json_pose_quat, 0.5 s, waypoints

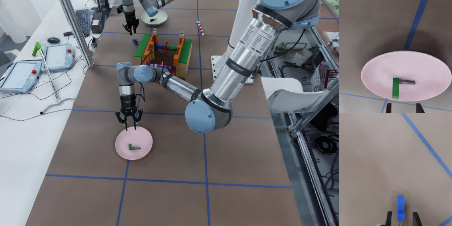R 712 -278 95, 1 0 -100, -66 -75 0, 34. L 602 559 105, -8 68 -73, -98 -21 -8, 40. Camera 377 1112 1026, 3 -58 -82, -100 -4 0
{"right": {"position": [0.712, -0.278, 0.095], "rotation": [0.002, -0.935, 0.354, -0.003], "gripper": 0.034}, "left": {"position": [0.602, 0.559, 0.105], "rotation": [0.257, -0.732, 0.575, 0.260], "gripper": 0.040}}

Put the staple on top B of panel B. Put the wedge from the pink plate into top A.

{"right": {"position": [0.712, -0.278, 0.096]}, "left": {"position": [0.610, 0.585, 0.089], "rotation": [0.264, -0.708, 0.592, 0.281]}}
